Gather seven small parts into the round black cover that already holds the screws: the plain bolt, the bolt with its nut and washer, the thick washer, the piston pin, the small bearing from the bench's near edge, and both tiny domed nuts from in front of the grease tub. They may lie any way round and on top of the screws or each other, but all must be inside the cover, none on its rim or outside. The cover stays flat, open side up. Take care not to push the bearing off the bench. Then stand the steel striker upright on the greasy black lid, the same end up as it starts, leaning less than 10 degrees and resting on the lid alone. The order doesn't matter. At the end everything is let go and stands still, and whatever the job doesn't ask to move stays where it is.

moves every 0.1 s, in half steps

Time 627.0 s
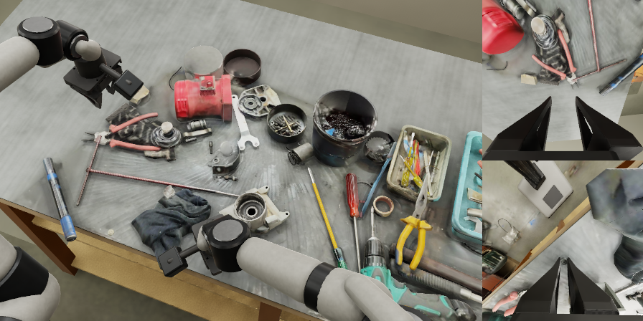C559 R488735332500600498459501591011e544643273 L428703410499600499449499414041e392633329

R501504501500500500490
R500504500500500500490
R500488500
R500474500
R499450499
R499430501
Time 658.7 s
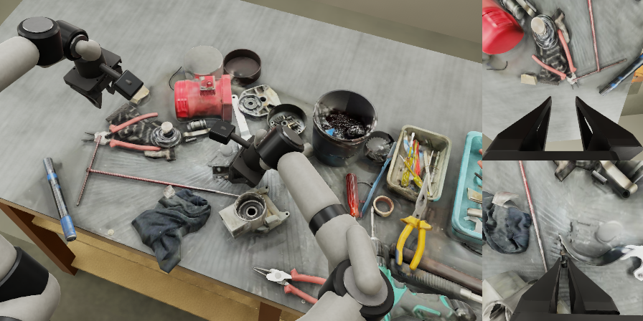C559 R494733379451587501543522588011e539666295 L428703410499600499449499414041e392633329

R504504502500500500489
R504504502501500499490
R504504502501500499490
R504504502500500500490
R507488502
R511474500
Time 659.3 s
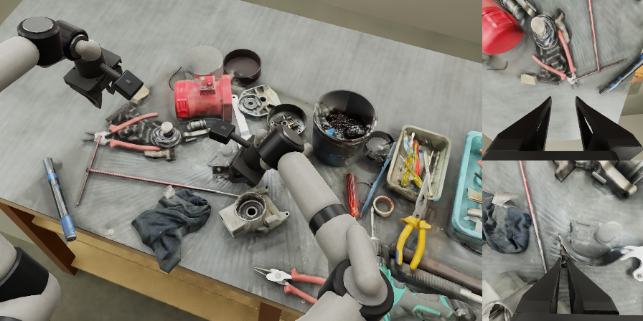C559 R494733379451587501542523588011e539666295 L428703410499600499449499414041e392633329

R515448502
R520428504
R513444505
R503470503
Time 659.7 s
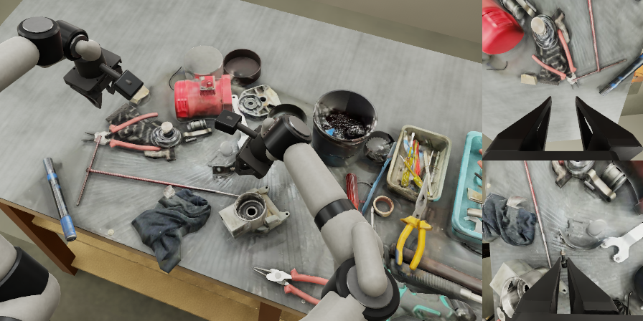C559 R498725379453588502543521588011e539661294 L428703410499600499449499414041e392633329

R494490497
R494490497
R494490497
R494492497
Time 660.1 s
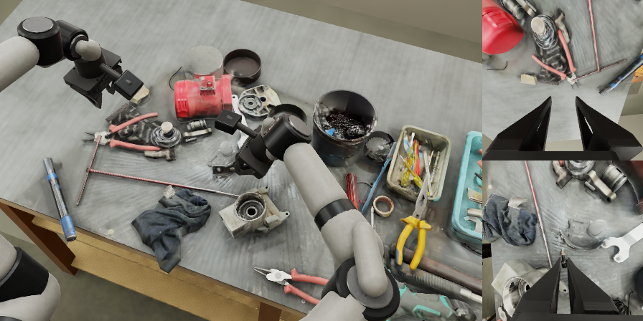C559 R498725379452588501543522588011e539661294 L428703410499600499449499414041e392633329

R496494498
R497494500
R499494501
R499496501
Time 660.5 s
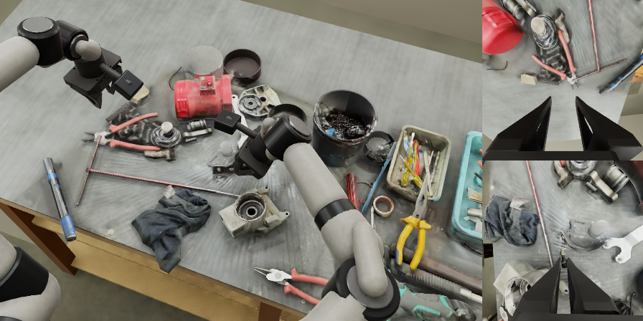C559 R497725379452587501543523588011e539661294 L428703410499600499449499414041e392633329

R499496501
hold
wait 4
R515492519507500490490
R527484538516500482490
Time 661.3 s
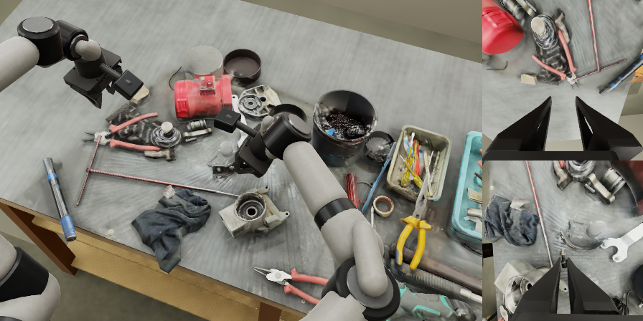C559 R498724379452588502543522588011e539661294 L428703410499600499449499414041e392633329

R540482555524500473490
R542486560525500471490
R543490561525500471490
R544492560525500471490
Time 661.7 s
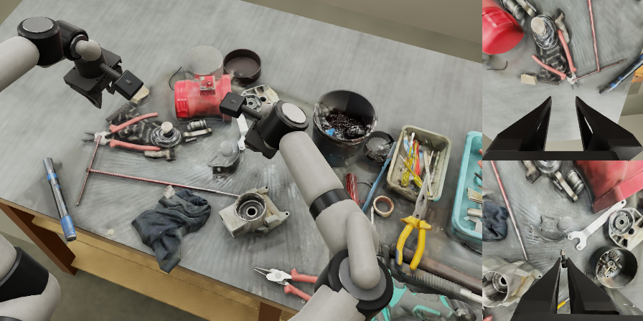C559 R507719392471594520546495589011e536658296 L428703410499600499449499414041e392633329

R544498560524498473490
R543502558524498473490
R543510558524498473490
R538518555524498473490
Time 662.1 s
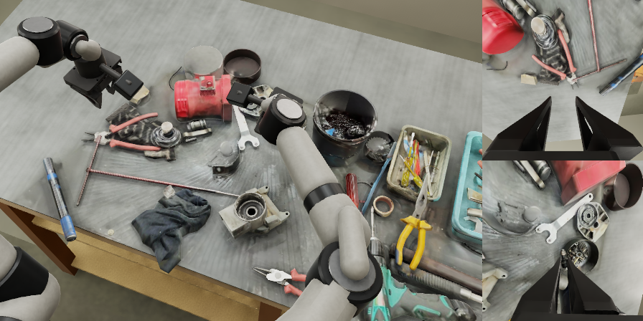C559 R516718404489593536543472586011e533658299 L428703410499600499449499414041e392633329

R521518535513498482490
R515526525509498486490
R520522530512500483490
R522524529512500483490
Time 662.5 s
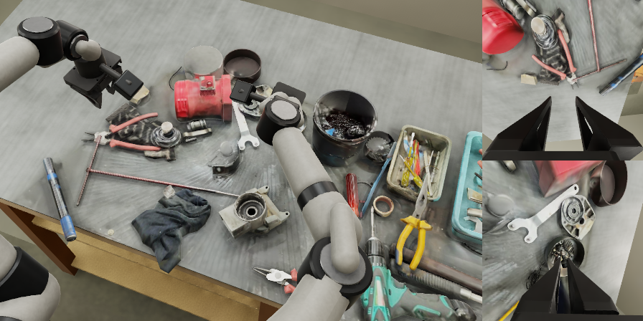C559 R521720411499590544539459582011e531661301 L428703410499600499449499414041e392633329

R513522523508498488490
R509520519507498490490
R508520514506498492490
R505522512505498493490
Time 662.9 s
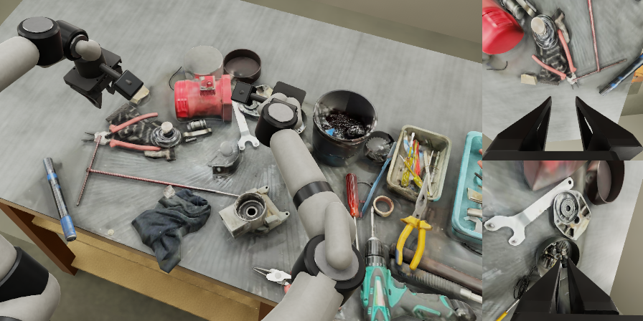C559 R522722414504587549537454581011e530663303 L428703410499600499449499414041e392633329

R507520510505498493490
R507518510505498493490
R507518510503498492490
R507520510503498492490
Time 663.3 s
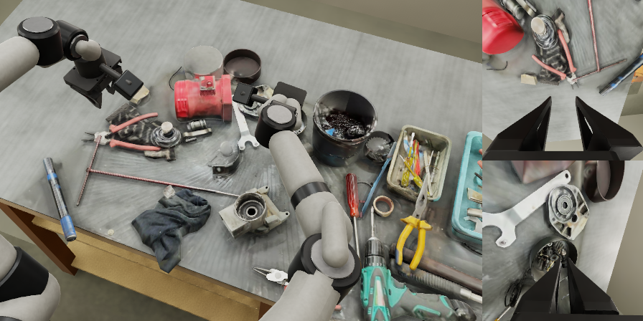C559 R524723416507586551535450579011e529664304 L428703410499600499449499414041e392633329

R501516507503498494490
R499514501502498496514
R501510499500498497513
R501510499500498497510
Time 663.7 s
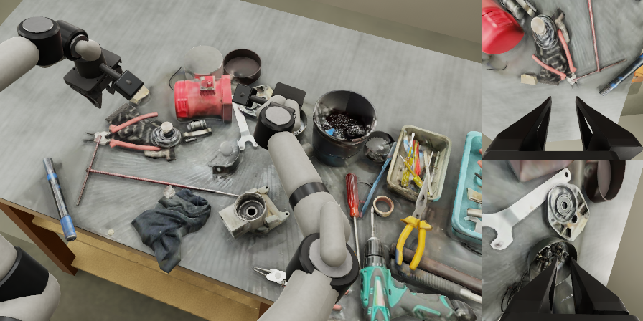C559 R524724417508585552534449579022e528665304 L428703410499600499449499414041e392633329

R500510500
R500510500
R501508499
R500504500
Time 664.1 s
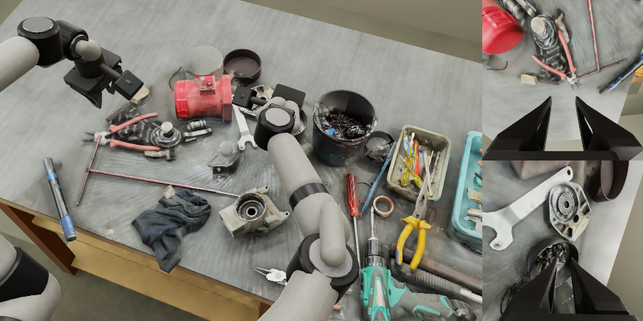C559 R524725416508585552534449579022e528665304 L428703410499600499449499414041e392633329

hold
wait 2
R502484496
R502466490
R472464488497512508511
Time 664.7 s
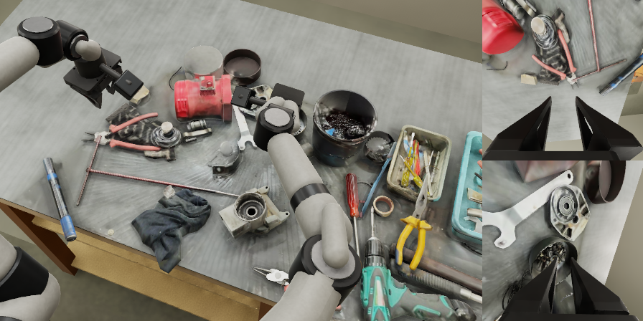C559 R524723415509585552534448578024e529664304 L428703410499600499449499414041e392633329

R445468488492524515511
R447484492492512512506
R434484493494510514500
R440486485491524519500
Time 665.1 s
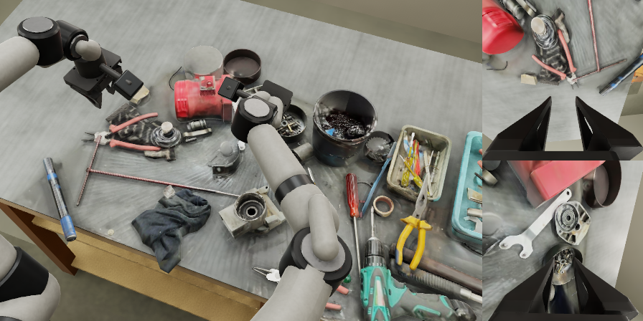C559 R515721413509588546549456575032e525663306 L428703410499600499449499414041e392633329

R431494479491528522500
R420498481491524522500
R424504480491526522500
R424506480489528524500
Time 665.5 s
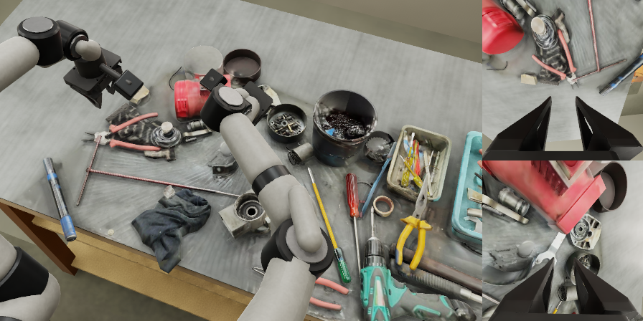C559 R502720409505592540568468566032e519665310 L428703410499600499449499414041e392633329

R429508479488528522500
R427508477488528522500
R424510477488528522500
R424514477488526522500
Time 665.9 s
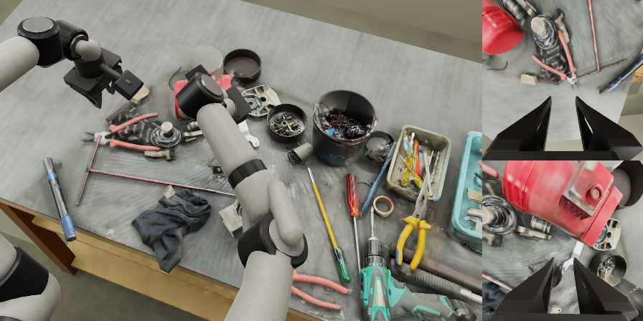C559 R489720406499594534584482552032e511669314 L428703410499600499449499414041e392633329

R426518476486526524500
R433518478488524522500
R451514483490514515500
R462510486492512512500
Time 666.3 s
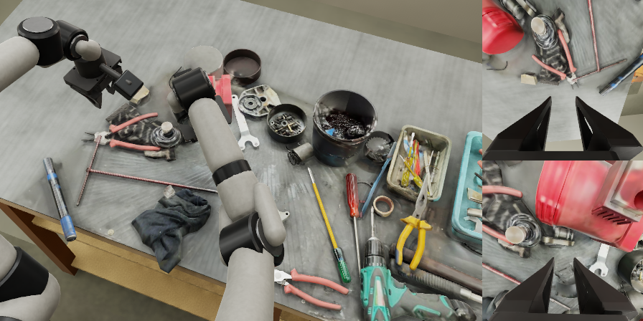C559 R479723403493595529592495539032e504675317 L428703410499600499449499414041e392633329

R469508488494514511500
R468512486492512512500
R472512488493508510500
R476508489494506508500
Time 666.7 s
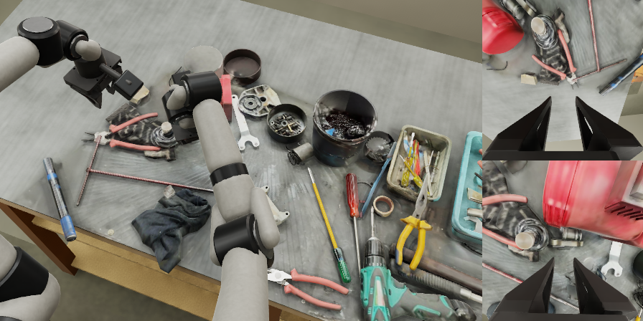C559 R475725402491596528595500532032e501677318 L428703410499600499449499414041e392633329

R483504491495504507500
R490506495
R494510500
R496512501
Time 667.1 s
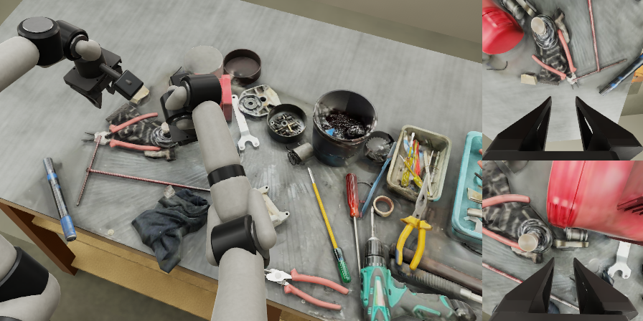C559 R473726401489596526595503530032e500678318 L428703410499600499449499414041e392633329

R494510503e500464500
R494504505e497458500
R498492504
R503492503
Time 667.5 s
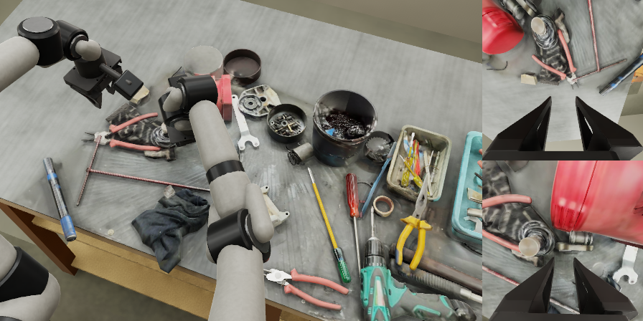C559 R472728402488596526595504531032e499673318 L428703410499600499449499414041e392633329

hold
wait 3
R499512501
R498526504500498500500
R499522501e492478500
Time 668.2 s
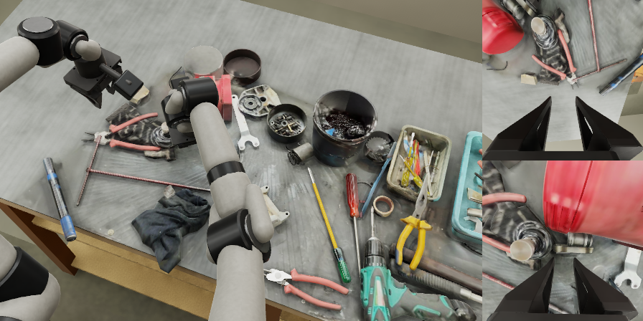C559 R472732402488596525595504531032e499673318 L428703410499600499449499414041e392633329

R498514504e483466499
R495502513
R495504510
R488506505
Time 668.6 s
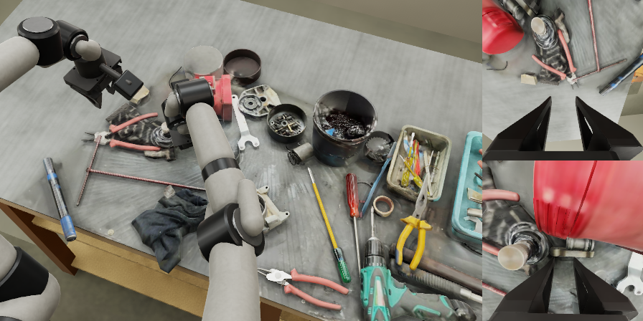C559 R472733404489596526595503531032e496669318 L428703410499600499449499414041e392633329

R494508503e480478499
R496508498e485478498
R499504496499500501495
R497504497499500501495
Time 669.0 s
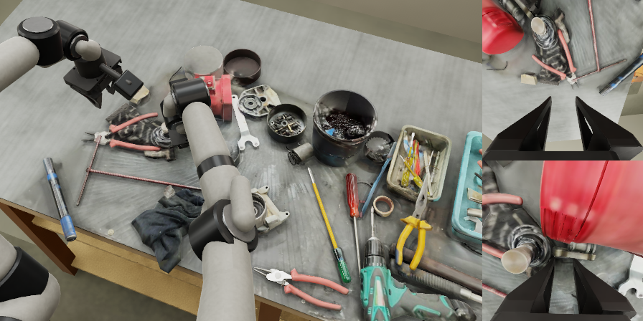C559 R471733404488596526595503531030e493666318 L428703410499600499449499414041e392633329

R497504497499500501491
R499504499499500501491
R500504497499500501491
R503506497497500500491
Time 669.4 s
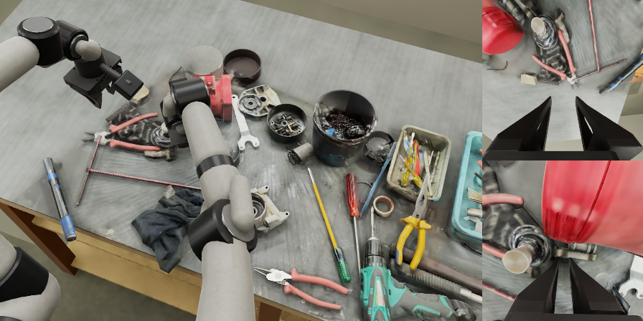C559 R471733404488596526595503532015e493665318 L428703410499600499449499414041e392633329

R499504499499500501492
R502506496500500500494
R497504497500500500495
R497504500499500501495
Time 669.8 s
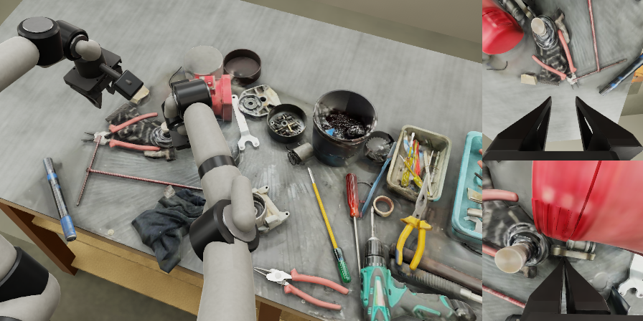C559 R472734404489596526595503531001e494666318 L428703410499600499449499414041e392633329

R496500501
R496500498
R496500498
R494498500
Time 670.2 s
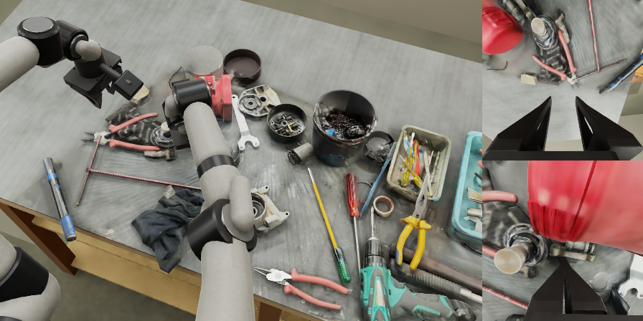C559 R472734404488596526595503531000e493665318 L428703410499600499449499414041e392633329

R500498494
R503498492
R503498494
R512494492
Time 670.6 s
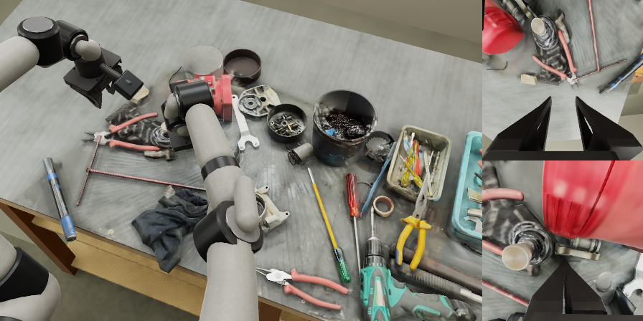C559 R471734403486596525595505532000e496666317 L428703410499600499449499414041e392633329

R513488488e523486492
R513490491e512482495
R514490501
R511492506
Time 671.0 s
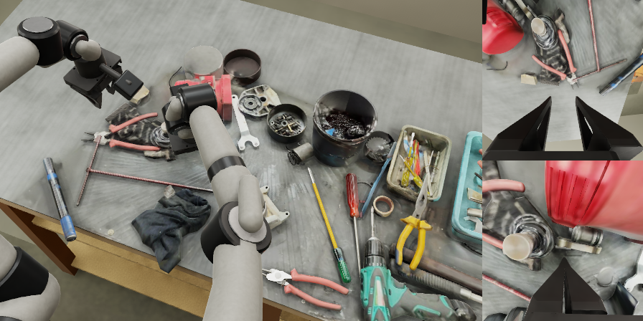C559 R472734400486596524595506532000e498665317 L428703410499600499449499414041e392633329

R507492505
R507492505
R505490506
R504494504
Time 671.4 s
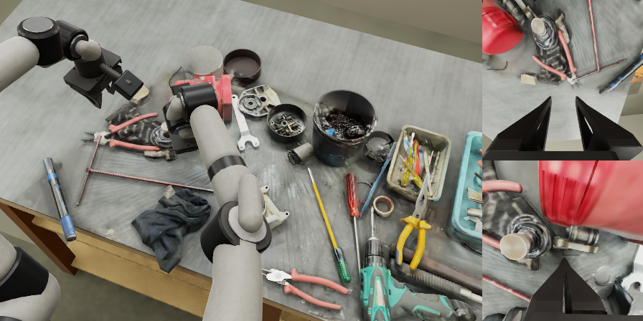C559 R472733401487596525595505531000e498665317 L428703410499600499449499414041e392633329

R501496501
hold
hold
hold
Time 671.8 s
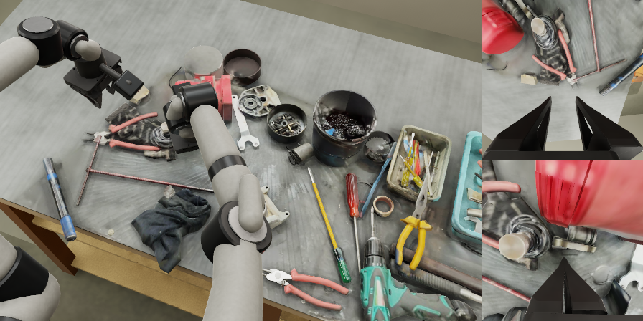C559 R473733401488596525595504531000e499665316 L428703410499600499449499414041e392633329

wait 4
R502486493
R505470485
R506474492503484497500
R510490499503468494500e506470492
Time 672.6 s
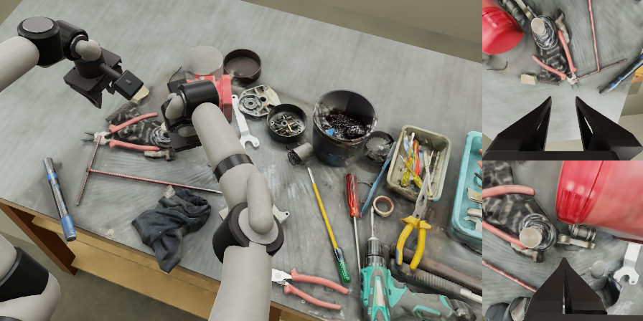C559 R472729399486596526592503539000e502663315 L428703410499600499449499414041e392633329

R504498502502462493500e496466493
R501486510506464495500
R500486511507462493500
R498494504505462493500
